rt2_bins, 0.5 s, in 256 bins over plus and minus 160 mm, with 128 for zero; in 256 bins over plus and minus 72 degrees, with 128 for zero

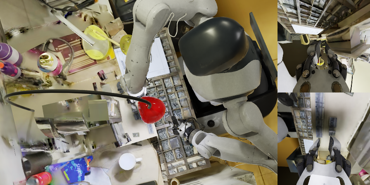R 353 19 158, 0 28 -96, 100 2 0, 31. L 222 148 63, 45 -67 -59, 88 45 16, 11. Camera 419 219 1805, -5 -15 -99, -95 32 0

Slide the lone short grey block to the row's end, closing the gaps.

0 120 125 133 128 128 128 190 128 128 128 128 128 128 234
